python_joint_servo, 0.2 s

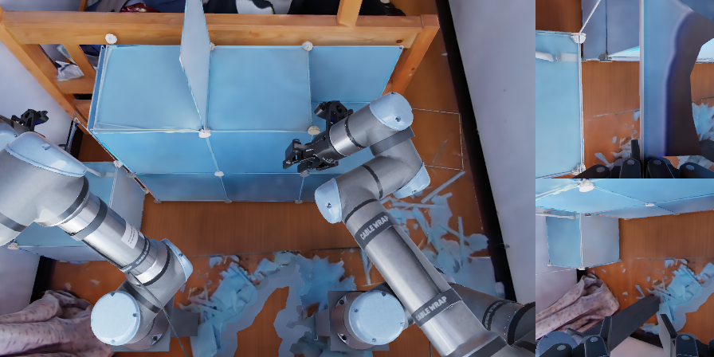R joints -62 -70 -124 -59 120 33, 354 -116 931, 0 57 -82, -1 -82 -57, 44. L joints -38 -114 -100 -75 76 53, 475 579 699, 0 -40 -91, 1 -91 40, 4. Camera -34 -52 1794, 38 0 -93, 0 -100 0
right.servo_j([-1.083, -1.218, -2.157, -1.025, 2.102, 0.573])
right.gripper.move(0.044)
left.servo_j([-0.672, -1.996, -1.745, -1.304, 1.318, 0.923])
left.gripper.move(0.004)

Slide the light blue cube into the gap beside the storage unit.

left.servo_j([-0.703, -2.029, -1.698, -1.297, 1.318, 0.889])
left.gripper.move(0.000)
